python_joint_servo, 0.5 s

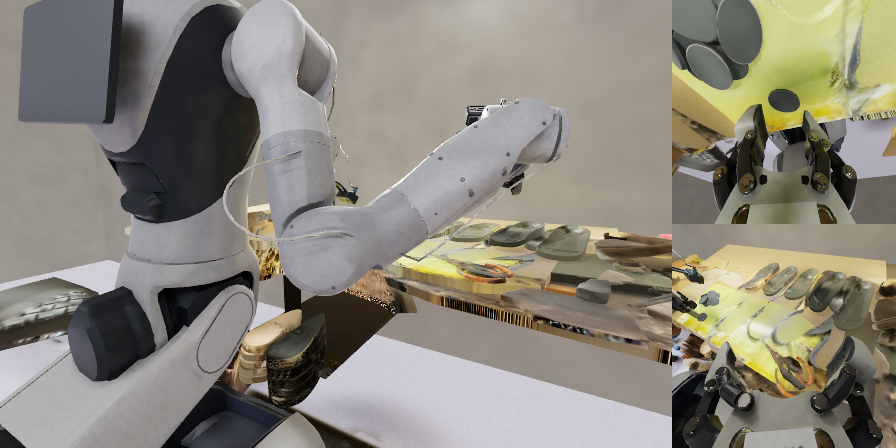R joints -106 -69 149 -117 -13 -47 76, 352 -444 193, 88 37 -30, 37 -93 -5, 126. L joints 10 -83 12 -78 -15 46 -60, 409 -19 34, 7 -3 -100, -34 -94 0, 49. Camera -410 -588 235, 83 54 -17, 54 -84 -1
right.servo_j([-1.856, -1.200, 2.608, -2.047, -0.232, -0.824, 1.320])
right.gripper.move(0.126)
left.servo_j([0.171, -1.445, 0.205, -1.363, -0.255, 0.807, -1.053])
left.gripper.move(0.049)

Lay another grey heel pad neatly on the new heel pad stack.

left.servo_j([0.020, -1.308, 0.270, -1.552, -0.775, 1.000, -0.547])
left.gripper.move(0.048)
